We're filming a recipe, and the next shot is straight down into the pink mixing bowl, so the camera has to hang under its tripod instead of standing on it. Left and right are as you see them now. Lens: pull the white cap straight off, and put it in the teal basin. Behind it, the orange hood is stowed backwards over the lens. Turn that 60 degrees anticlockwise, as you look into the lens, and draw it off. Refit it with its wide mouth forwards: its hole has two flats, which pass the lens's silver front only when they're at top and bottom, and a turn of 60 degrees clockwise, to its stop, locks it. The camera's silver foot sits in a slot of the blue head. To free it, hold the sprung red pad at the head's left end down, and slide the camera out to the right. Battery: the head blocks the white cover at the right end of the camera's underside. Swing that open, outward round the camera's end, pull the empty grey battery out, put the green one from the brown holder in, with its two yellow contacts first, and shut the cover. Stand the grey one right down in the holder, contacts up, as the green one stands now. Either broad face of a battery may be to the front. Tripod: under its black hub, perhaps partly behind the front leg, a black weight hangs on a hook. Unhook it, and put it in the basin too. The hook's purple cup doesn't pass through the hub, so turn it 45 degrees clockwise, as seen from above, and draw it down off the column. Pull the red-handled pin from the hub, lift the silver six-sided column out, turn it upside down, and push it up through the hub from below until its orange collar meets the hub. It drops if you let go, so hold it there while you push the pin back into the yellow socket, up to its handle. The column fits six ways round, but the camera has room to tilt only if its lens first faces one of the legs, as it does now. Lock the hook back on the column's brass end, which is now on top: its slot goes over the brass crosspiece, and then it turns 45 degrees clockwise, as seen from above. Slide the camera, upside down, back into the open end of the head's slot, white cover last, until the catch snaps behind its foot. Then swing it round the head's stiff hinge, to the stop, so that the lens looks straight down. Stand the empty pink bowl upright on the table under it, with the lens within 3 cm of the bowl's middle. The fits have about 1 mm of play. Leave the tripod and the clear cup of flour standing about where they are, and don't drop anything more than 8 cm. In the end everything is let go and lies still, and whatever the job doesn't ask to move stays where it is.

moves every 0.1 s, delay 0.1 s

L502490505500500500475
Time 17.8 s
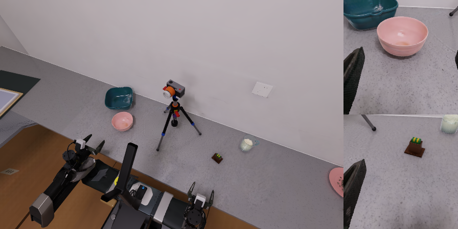C554 R540741313542512590591499458088 L391740383542508590591497458089

L503478509500500500475
L508465519500500500486
L512456526
L515458538
L518462545
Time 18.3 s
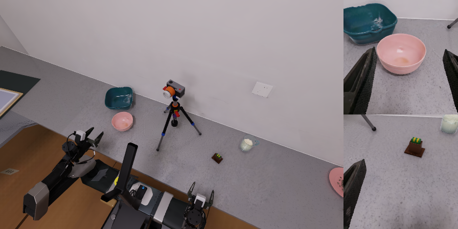C554 R540741313542512590591499458088 L395726391543507590590497457064

L522466537499502501500
L523467526500503501500
L531463517502508500500
L530463517502507500500
L535463518502507500500
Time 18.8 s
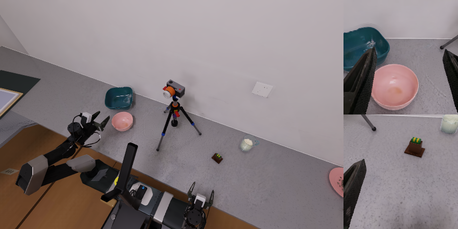C554 R540741313542512590591499458088 L408707406548506587588498452064

L540462518502508500500
L547465516501509500500
L548467515501508500500
L544473510501507500500
L538479507501505500500
